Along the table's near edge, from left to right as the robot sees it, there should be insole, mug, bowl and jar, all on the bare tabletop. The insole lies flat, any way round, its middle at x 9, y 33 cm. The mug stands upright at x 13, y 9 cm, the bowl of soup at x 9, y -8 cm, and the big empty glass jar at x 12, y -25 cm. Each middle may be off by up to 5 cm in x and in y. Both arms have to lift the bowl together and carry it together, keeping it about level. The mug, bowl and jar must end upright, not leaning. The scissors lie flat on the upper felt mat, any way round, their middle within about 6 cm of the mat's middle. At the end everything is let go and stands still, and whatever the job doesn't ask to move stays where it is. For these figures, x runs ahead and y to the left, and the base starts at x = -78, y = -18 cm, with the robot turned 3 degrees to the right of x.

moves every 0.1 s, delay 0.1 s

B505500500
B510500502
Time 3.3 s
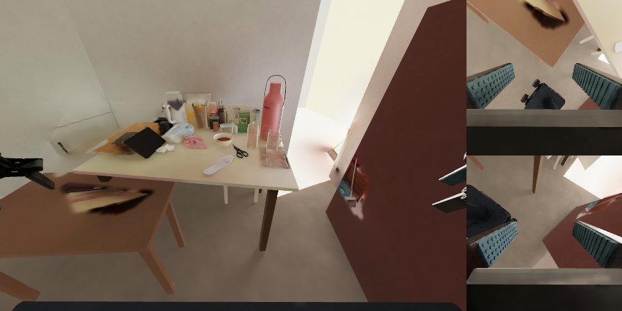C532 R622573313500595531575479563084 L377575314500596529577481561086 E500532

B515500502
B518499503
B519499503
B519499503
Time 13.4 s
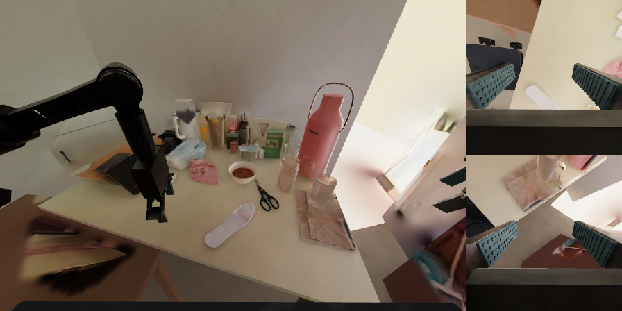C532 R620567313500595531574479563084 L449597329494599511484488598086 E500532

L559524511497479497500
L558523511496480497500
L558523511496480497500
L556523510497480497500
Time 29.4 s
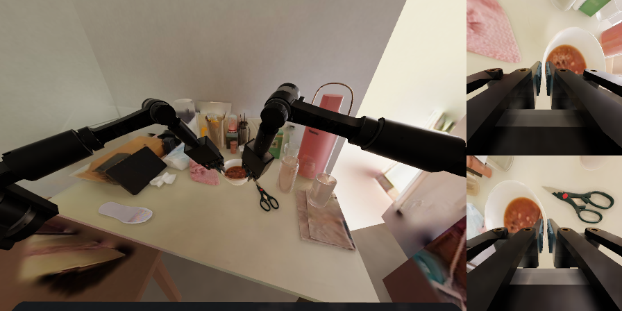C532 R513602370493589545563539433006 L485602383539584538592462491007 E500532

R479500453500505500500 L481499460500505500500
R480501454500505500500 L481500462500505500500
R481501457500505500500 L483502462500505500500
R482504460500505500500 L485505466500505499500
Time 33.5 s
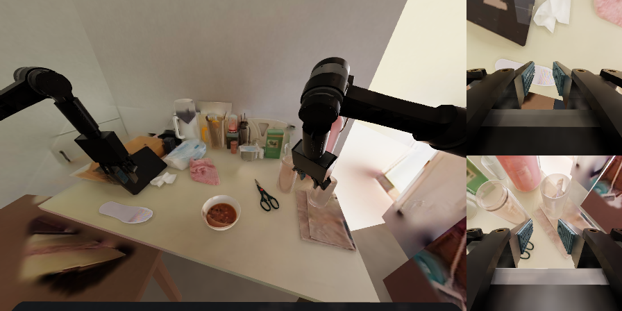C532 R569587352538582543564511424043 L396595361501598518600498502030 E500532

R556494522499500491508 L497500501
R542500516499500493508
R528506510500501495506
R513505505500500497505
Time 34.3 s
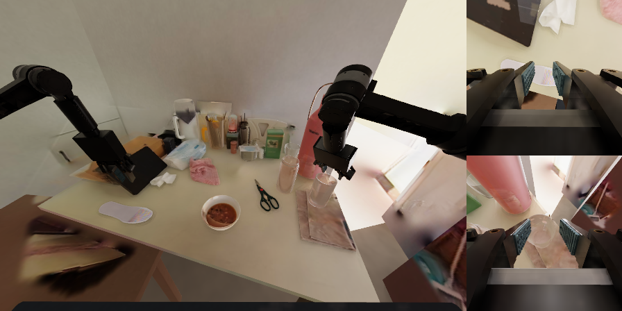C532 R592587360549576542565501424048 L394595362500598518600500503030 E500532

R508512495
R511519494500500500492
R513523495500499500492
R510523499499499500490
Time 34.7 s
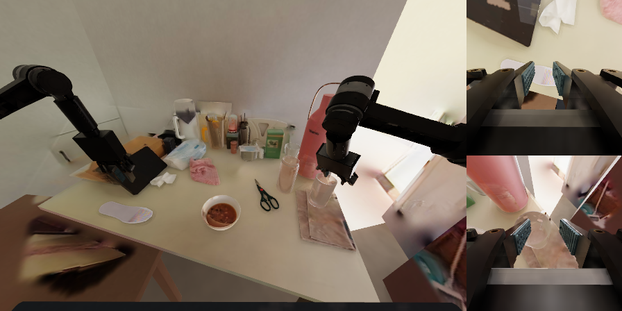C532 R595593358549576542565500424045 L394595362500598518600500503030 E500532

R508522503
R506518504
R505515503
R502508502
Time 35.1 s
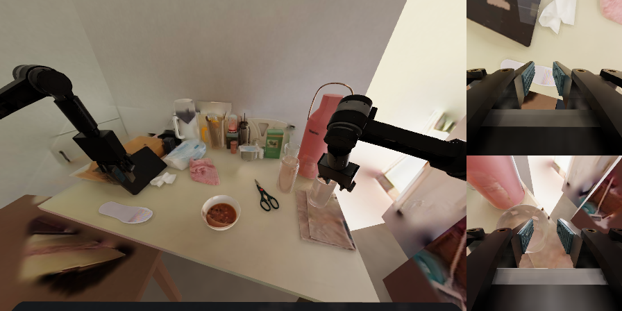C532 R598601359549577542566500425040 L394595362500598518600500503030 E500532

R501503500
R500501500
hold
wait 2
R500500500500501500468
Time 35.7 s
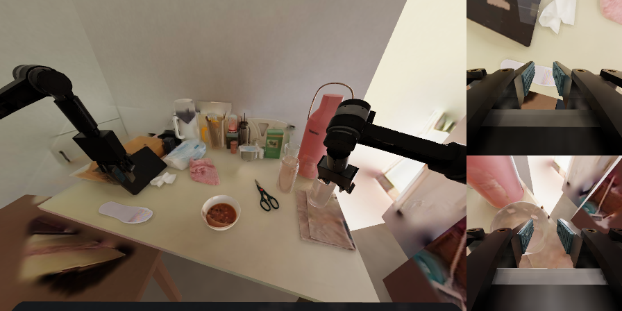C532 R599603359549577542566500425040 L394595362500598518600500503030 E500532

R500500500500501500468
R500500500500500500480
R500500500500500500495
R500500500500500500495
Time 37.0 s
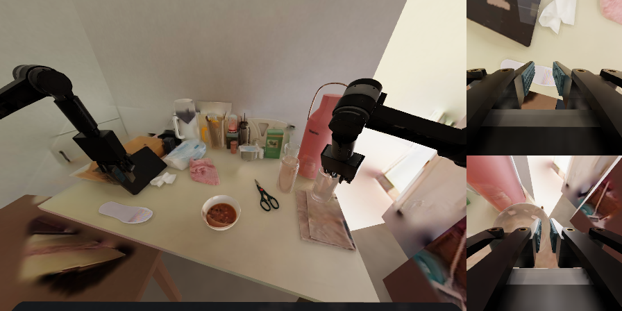C532 R599593359548577542566499425013 L394595362500598518600500503030 E500532

R490497498500498500505
R480495496500496500500
R465491493500493500500
R453489492501490500500
R444488493501488500500
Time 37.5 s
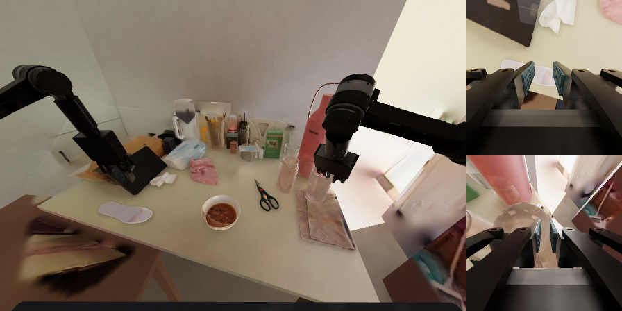C532 R588591357545577545571499430013 L394595362500598518600500503030 E500532

R440487495500486500500
R438488498500485500500
R438488499501485500500
R438489501501484500500
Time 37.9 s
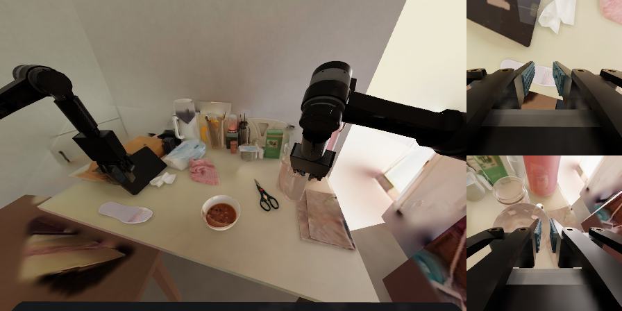C532 R562586355535577554585499447013 L394595362500598518600500503030 E500532

R437489503500483500500
R437490505500483500500
R438490507500483501500
R437491507500482501500
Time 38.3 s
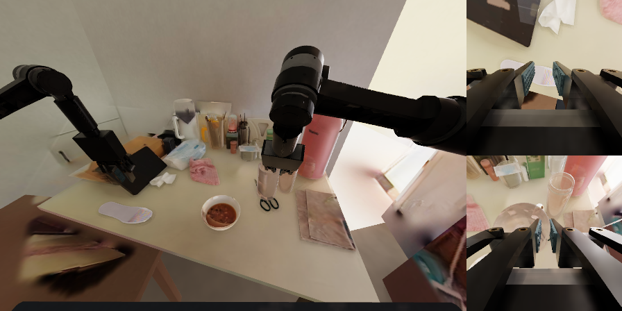C532 R535581357520577560596499470013 L394595362500598518600500503030 E500532

R438491508501482500500
R438493509501482500500
R437493509500481501500
R437494509500481500500
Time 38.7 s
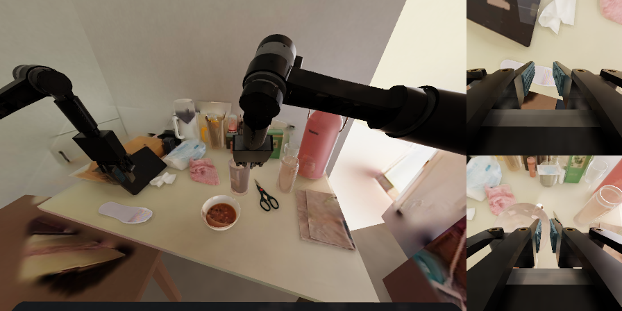C532 R508577361502577564600499498013 L394595362500598518600500503030 E500532

R438496509500481500500
R437499507500480501500
R437502506500479501500
R438508503500478501500
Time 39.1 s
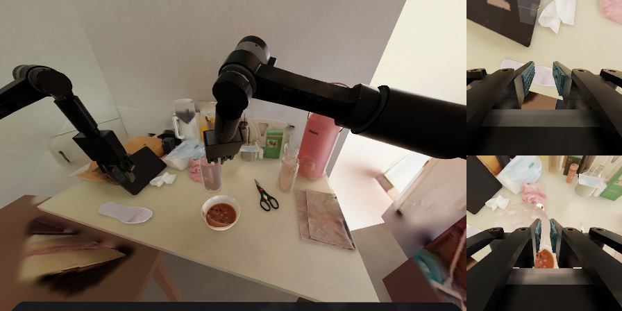C532 R481576365482577561595499530013 L394595362500598518600500503030 E500532

R438514500500476501500
R447527496499475501500
R455539490499474501500
R467543490499478500500
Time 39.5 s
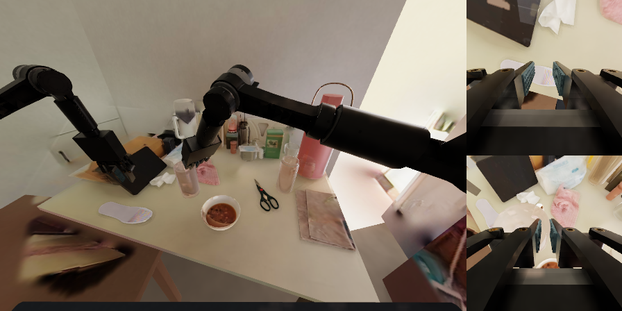C532 R457584365460577550577498564013 L394595362500598518600500503030 E500532

R475543491499483501500
R487536494499491501500
R497528498
R499518500
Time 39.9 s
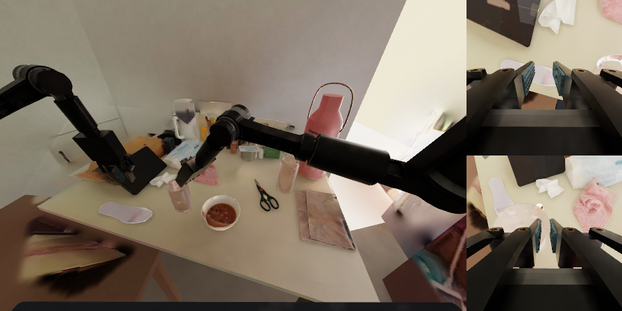C532 R448601362450577540562500578013 L394595362500598518600500503030 E500532

R499513500
R500506500
hold
hold
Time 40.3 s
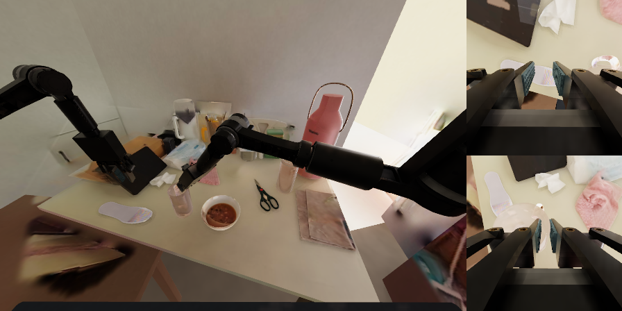C532 R448605362450577540562500578013 L394595362500598518600500503030 E500532

hold
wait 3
R499500500500500500523
R500500500500500500523
R500500500500500500519
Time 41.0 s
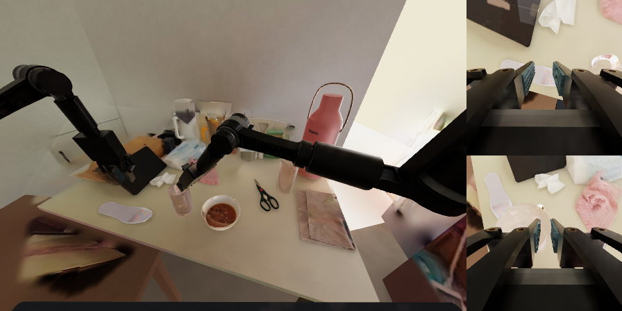C532 R448605362450577540563500578022 L394595362500598518600500503030 E500532

R500500500500500500507
hold
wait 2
R503489498
R506478495
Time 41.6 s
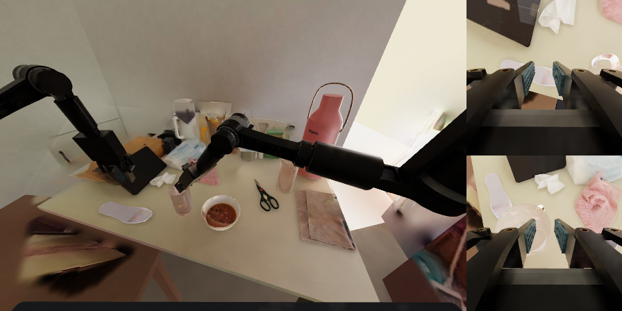C532 R448604362450577540563500578031 L394595362500598518600500503030 E500532

R514467495
R521460496499501499500
R538465506498502497506
R553474514498502495506
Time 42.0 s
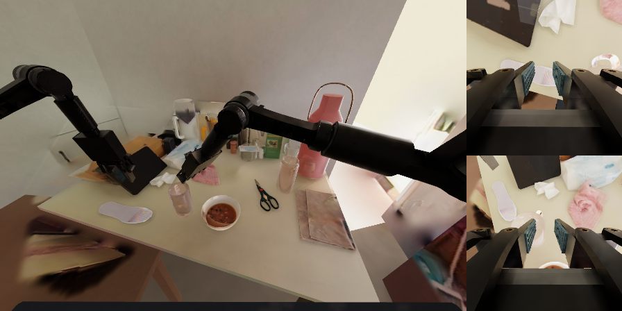C532 R455590360451578540563500577031 L394595362500598518600500503030 E500532

R559482517497503495508
R562487520496504495507
R562491518496503495508
R562492517496503495507
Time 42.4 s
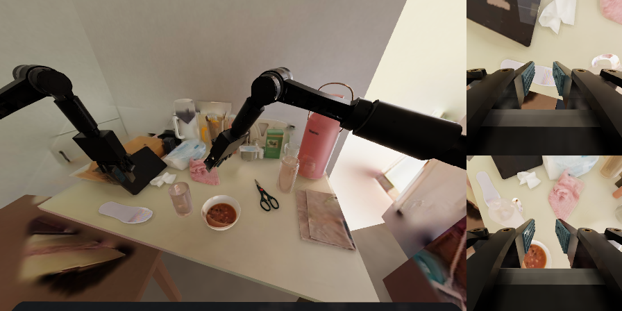C532 R481583368460583537566499575035 L394595362500598518600500503030 E500532

R562493517496504494508
R563493517496504494507
R562494516496503495508
R562494517496503495507
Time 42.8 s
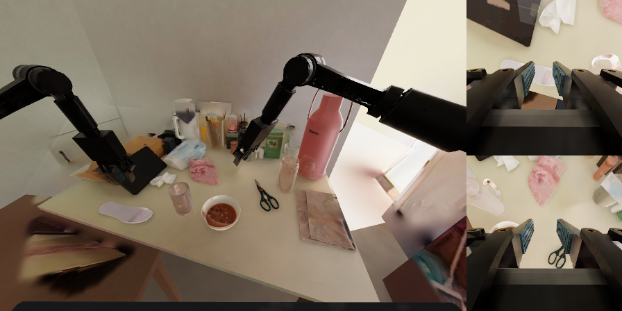C532 R508580374469589534569497572039 L394595362500598518600500503030 E500532

R562495517496504494508
R562496517496504494507
R562498517496503495508
R561499516496503495507
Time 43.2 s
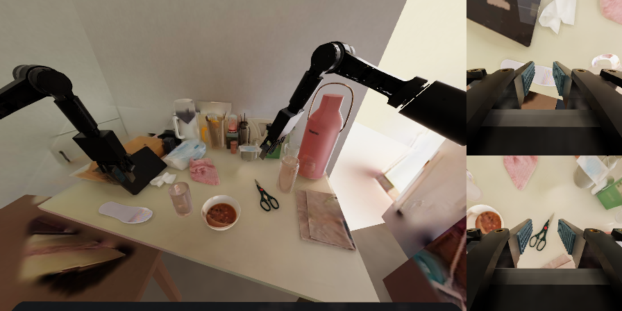C532 R534578381478593529572495569043 L394595362500598518600500503030 E500532

R559500516496504495508
R557501515496504495507
R542501511497502496507
R527502507498502497505
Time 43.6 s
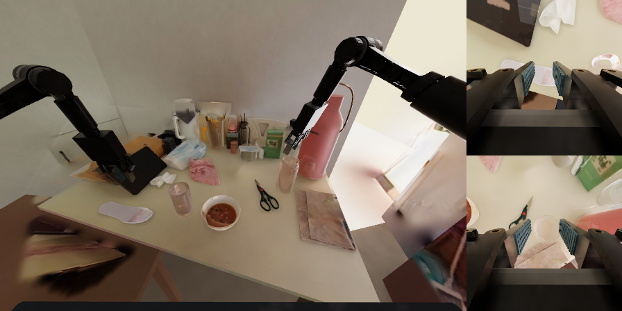C532 R560578388486596525575493565047 L394595362500598518600500503030 E500532

R513501504499501499505
R502501501500500500505
R500501500500500500505
hold
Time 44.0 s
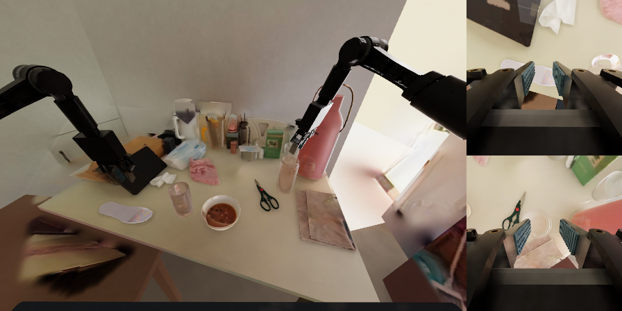C532 R565578389488596524576493565048 L394595362500598518600500503030 E500532

hold
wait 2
R503510502500500500496
R507519505
R508526507500500500490
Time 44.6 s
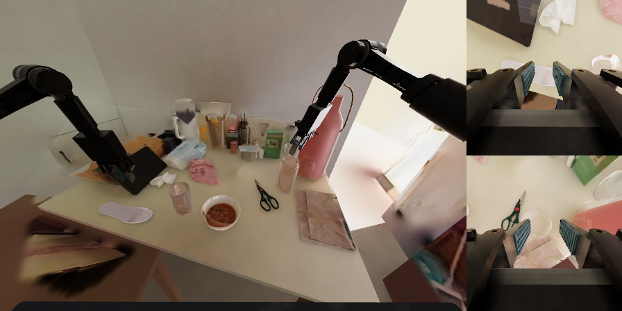C532 R565581390488596524575493565048 L394595362500598518600500503030 E500532

R506530507500499500491
R503529505500499500493
R501527504
R500523503
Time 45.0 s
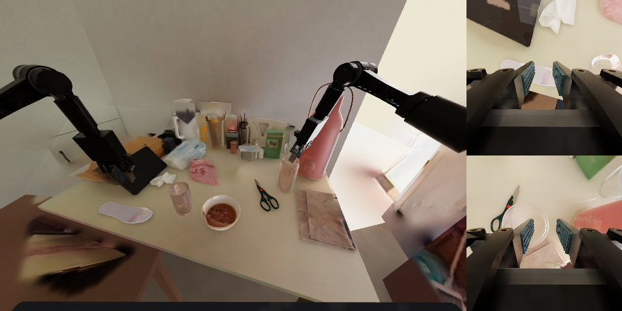C532 R567593393488596524575493566038 L394595362500598518600500503030 E500532

R499521502
R500512501
R501503501
hold
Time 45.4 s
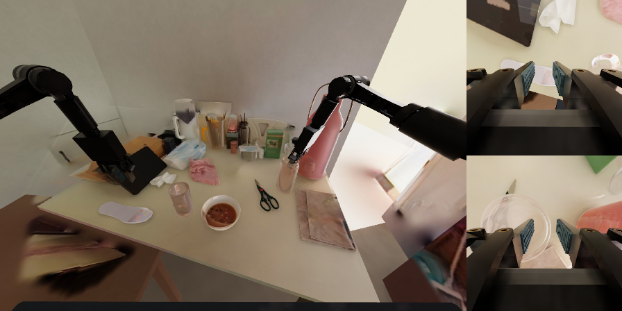C532 R567600393488596524575493566038 L394595362500598518600500503030 E500532

hold
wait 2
R500500500500500500469
R500500500500501500469
R500500500500500500481
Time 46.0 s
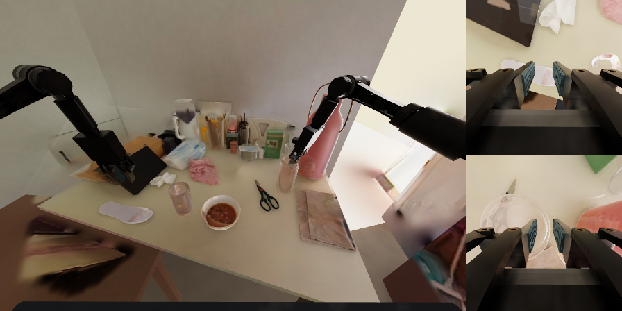C532 R567600393488596524575493566019 L394595362500598518600500503030 E500532

hold
hold
hold
R500490500500500500504
R500479500
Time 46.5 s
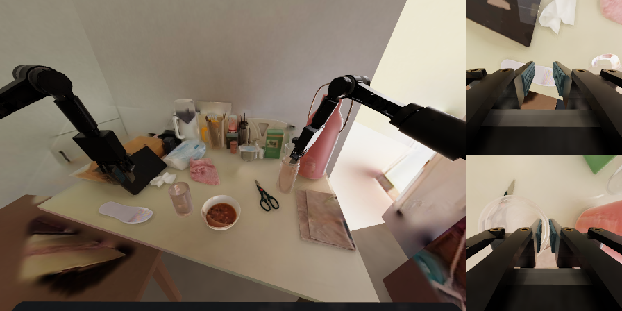C532 R568599394489596524575493566011 L394595362500598518600500503030 E500532

R499476500
R499477500
R499487500
R499497500
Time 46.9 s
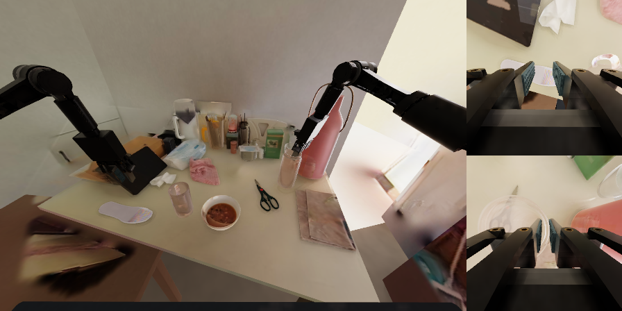C532 R568591394489596524575493565011 L394595362500598518600500503030 E500532

R500500500500500500490
hold
R500500500500500500504
R494500492
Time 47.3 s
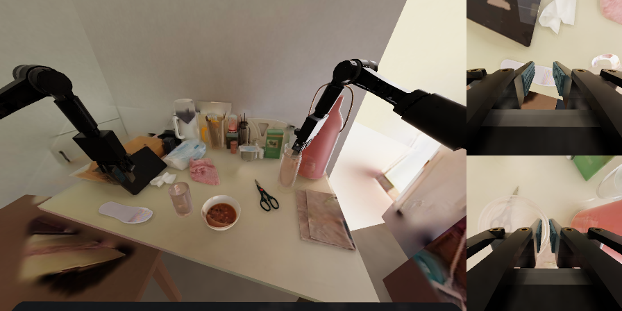C532 R568590394489596524575493565011 L394595362500598518600500503030 E500532

R488499485
R480498474
R473498465
R469498459
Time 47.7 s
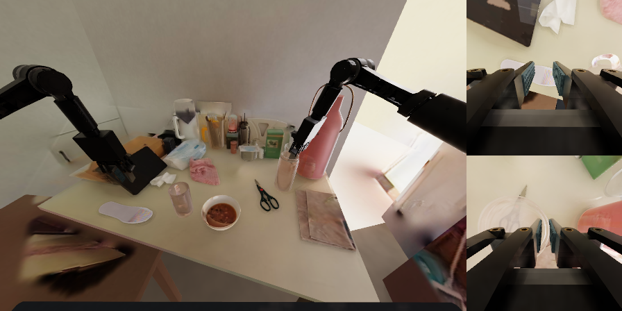C532 R561590385489596524575493565011 L394595362500598518600500503030 E500532

R465498455
R464499454
R464499454
R464500455
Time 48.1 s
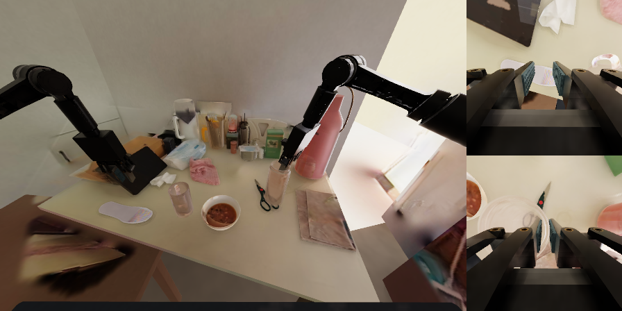C532 R545589366489596524575493565011 L394595362500598518600500503030 E500532

R466500456
R473507465
R480513474
R490518487
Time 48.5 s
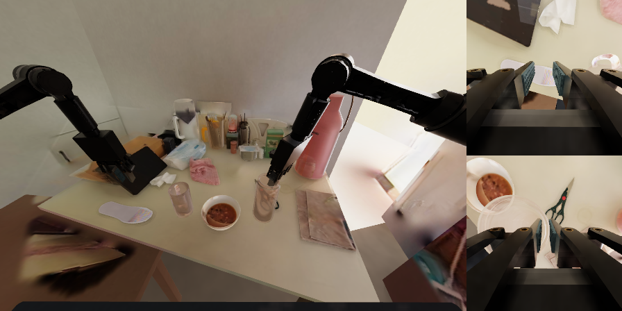C532 R532591348488596524575493566011 L394595362500598518600500503030 E500532

R498522497
R500517501
R500511500
R500506500
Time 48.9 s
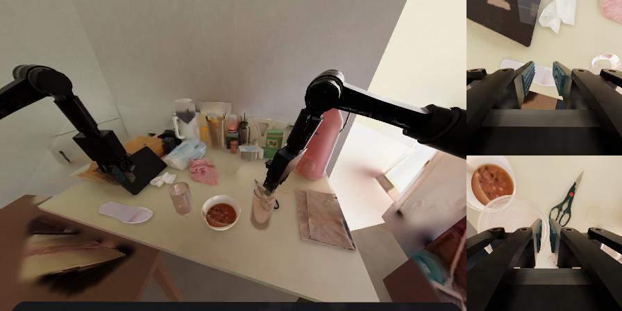C532 R530598347488596524575493566011 L394595362500598518600500503030 E500532

hold
hold
hold
hold
R500500500500500500523
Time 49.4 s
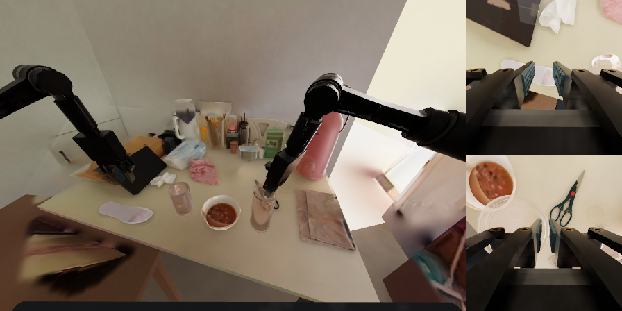C532 R530599346488596524575493566011 L394595362500598518600500503030 E500532

R500500500500500500523
R500500500500500500519
R500500500500500500507
hold
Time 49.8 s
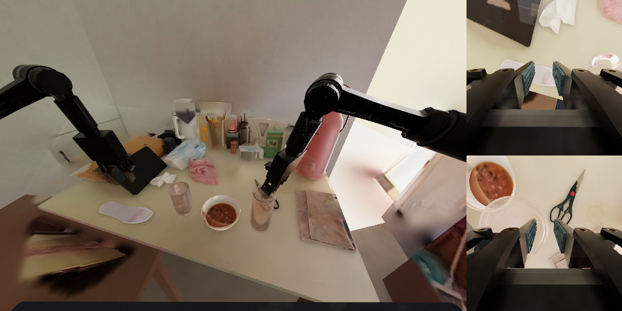C532 R530599346488596524575493566030 L394595362500598518600500503030 E500532

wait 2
R500489499
R501479497
R501468495
R501460494
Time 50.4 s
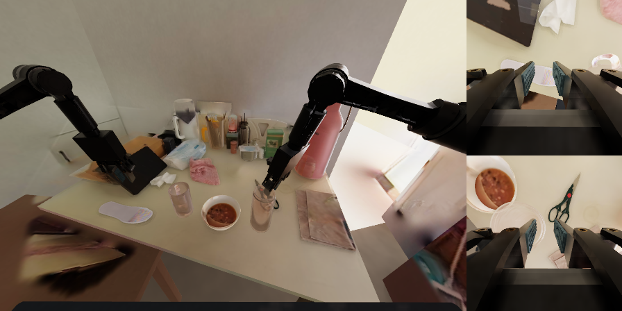C532 R531593346488596524575493565030 L394595362500598518600500503030 E500532

R501461505499504500507
R502464515498508500507
R502487526497512500513
R501508536497515501512
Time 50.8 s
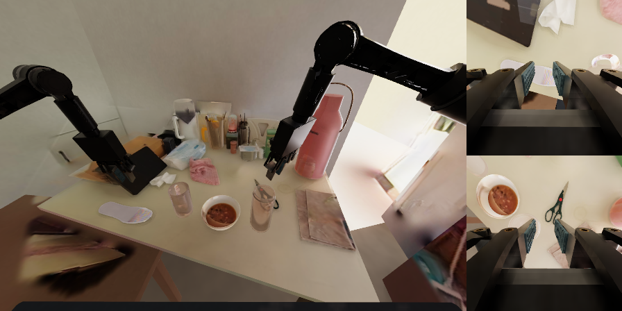C532 R532578350490597523581494558033 L394595362500598518600500503030 E500532

R501528539496515501517
R502541540496514500513
R502550535497512500518
R501553530497511500513
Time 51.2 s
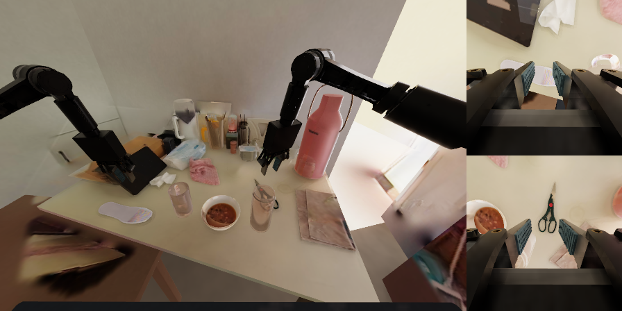C532 R533590367494598520592498540048 L394595362500598518600500503030 E500532

R501550526497509500516
R501549523498508501512
R500537516499506501512
R500525509499503500508
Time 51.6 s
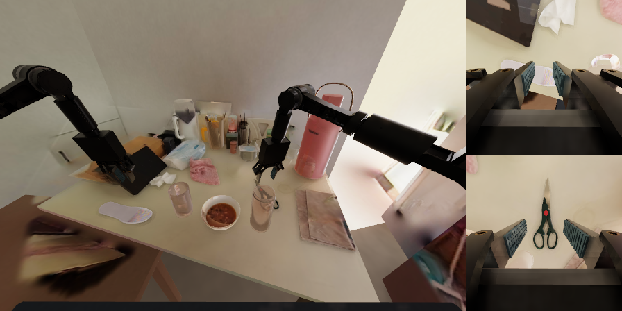C532 R533611378495598517596500527061 L394595362500598518600500503030 E500532

R500512505499501500506
R500503501500500500505
R500501499500500500505
R500500500500500500505
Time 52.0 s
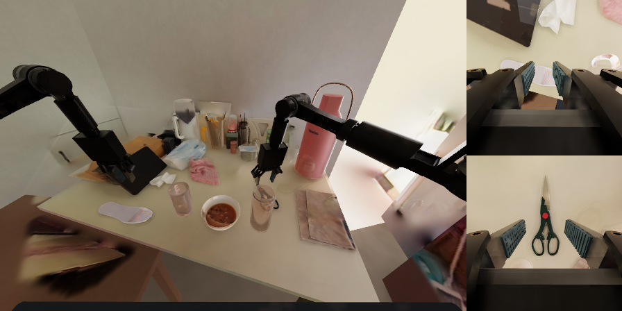C532 R533616379496599517597500525064 L394595362500598518600500503030 E500532

R500500500500500500505
R500501500500500500505
R500509502
R500517503
R500526504500500500492
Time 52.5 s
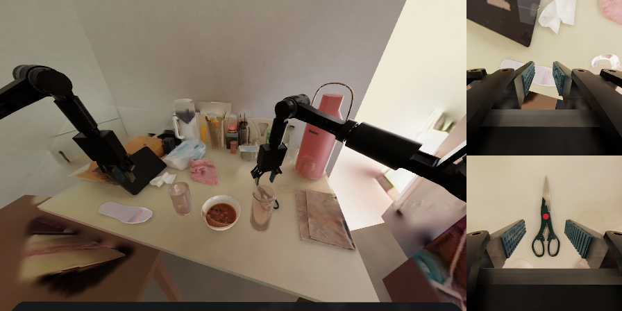C532 R533617380496598517597500525064 L394595362500598518600500503030 E500532

R500530505500500499492
R500525503499500499491
R500519501
R500515500
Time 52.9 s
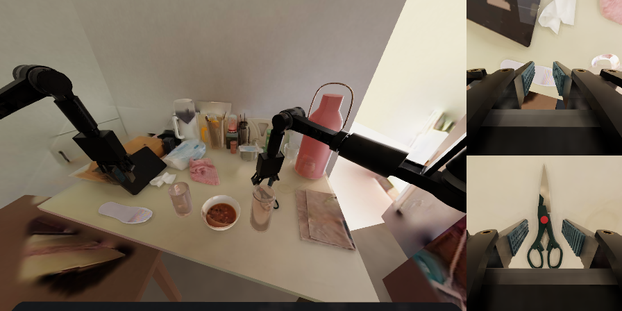C532 R533628382496599517597499525056 L394595362500598518600500503030 E500532

R500513500
R500507500
hold
hold
